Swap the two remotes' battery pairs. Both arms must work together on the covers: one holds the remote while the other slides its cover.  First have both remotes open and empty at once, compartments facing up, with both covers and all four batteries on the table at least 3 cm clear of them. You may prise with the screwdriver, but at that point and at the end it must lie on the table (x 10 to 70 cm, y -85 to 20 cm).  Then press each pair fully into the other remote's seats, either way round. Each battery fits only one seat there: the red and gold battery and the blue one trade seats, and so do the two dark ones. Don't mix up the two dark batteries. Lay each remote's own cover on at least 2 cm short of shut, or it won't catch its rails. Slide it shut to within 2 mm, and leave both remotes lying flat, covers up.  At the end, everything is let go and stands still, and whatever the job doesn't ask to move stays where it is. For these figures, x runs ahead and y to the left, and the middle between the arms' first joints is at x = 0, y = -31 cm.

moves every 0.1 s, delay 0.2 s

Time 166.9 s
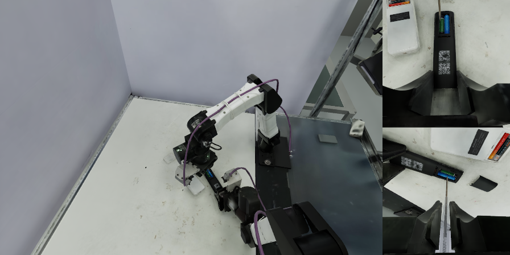C546 R517686373506600503426503567012 L529705356459540582589499545040

R501507501 L506525479488501497490
R501510501502500497490 L507525479487501497490
R502511501502500497490 L507526479487501497490
R502511501502500497490 L507526479487501497490
R502511501502500497490 L506526479488501497490
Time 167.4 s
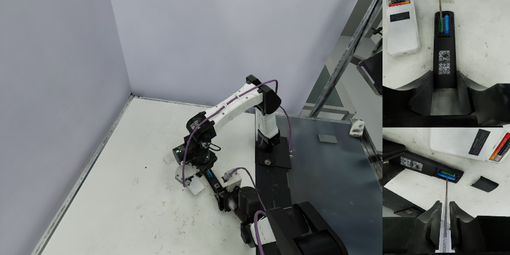C546 R517688374508600504426504567012 L529705356459540582589499545040

R502512501502500496490 L506525479488501497490
R502511501502500496490 L506526479487501497490
R502512501502500496490 L507526479487501497490
R500500500500500500490 L507525479487501498490
L507526479487501497490
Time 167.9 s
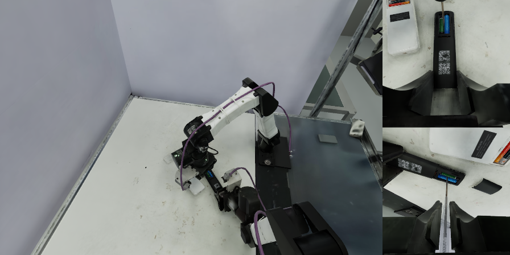C546 R517690374512599506426505567012 L529705356459540582589499545040

L506525479488501497490
L505526479488500497490
R498507498 L506525479487501497490
R496515496499500500490 L507526479487501497490
R495522495 L506525479488501497490
R495525495 L506525479488501497490
R495531494498500500490 L506526479487501497490
R494536494 L507526479487501497490
R493541493 L507526479487501497490
R493547492 L507526479488501497490
R492551491 L506525479488501497490
R491554490497500500490 L506525479488501497490
R491554490497500500490 L507526479487501497490
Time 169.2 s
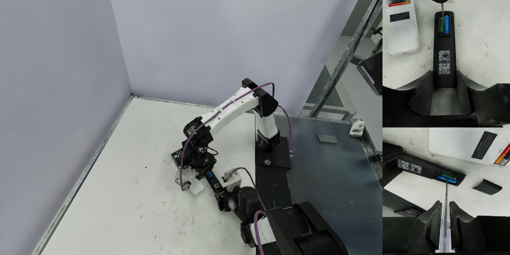C546 R517691374512599506426505567012 L529705356459540582589499545040

R491554490497500500490 L507526479487501497490
R491555490497500500490 L507525479487501497490
R491555490497500500490 L506525479488501497490
R491555490497500500490 L506526479487501497490
R491555490497500500490 L506526479487501497490
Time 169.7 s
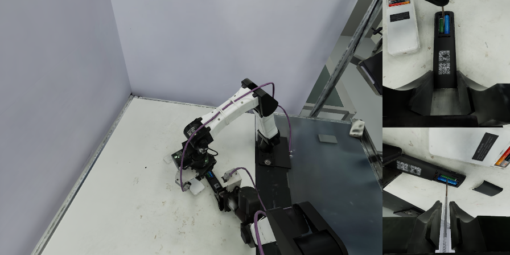C546 R517692374512599506426505567012 L529705356459540582589499545040

R491556490497500500490 L507525479487501497490
R491556490 L507526479487501497490
R491556490497500500490 L507526479488501497490
R491557490497500500490 L506526479488501497490
R491557490497500500490 L506525479488501497490
R491557490497500500490 L506526479487501497490
R491557490497500500490 L507525479487501497490
R490557490497500500490 L507525479487501497490
R490557489497500500490 L507526479487501497490
R490558489497500500490 L506526479487501497490
R490558489497500500490 L506525479488501497490
R490558489497500501490 L506525479488501497490
R490559489497500501490 L507526479487501497490
R490559489496500501490 L507525479488501498490
R489559489496500501490 L507526479487501498490
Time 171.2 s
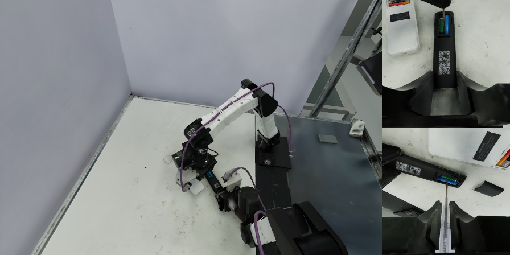C546 R518693374512599506426505567012 L529705356459540582589499545040

R489558488496500501490 L506525479488501497490
R488558488496500501490 L505525479488500497490
R488558487496500501490 L505525479488500497490
R488558487496500501490 L507525479488501497490
R487558487496500501490 L506526479487501497490
